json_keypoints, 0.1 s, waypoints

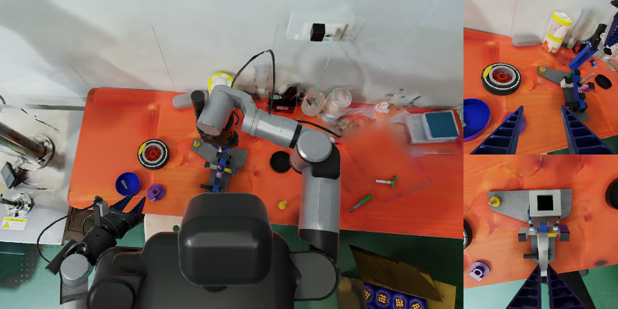R 394 -2 230, 4 0 -100, -26 -97 -1, 10. L 231 275 215, 83 -43 -36, -30 -89 35, 49. Camera 41 -34 1244, 31 0 -95, -1 -100 0
{"right": {"points": [389.5, -1.5, 350.3, 398.1, 12.5, 230.5, 390.5, -16.3, 230.3]}, "left": {"points": [131.3, 326.1, 258.6, 220.2, 244.2, 227.3, 241.3, 305.7, 203.1]}}

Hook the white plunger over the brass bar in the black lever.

{"right": {"points": [394.3, -3.8, 348.8, 401.5, 5.5, 229.0, 396.3, -13.8, 228.8]}, "left": {"points": [132.1, 326.2, 259.1, 220.7, 243.7, 228.2, 241.8, 305.3, 203.0]}}
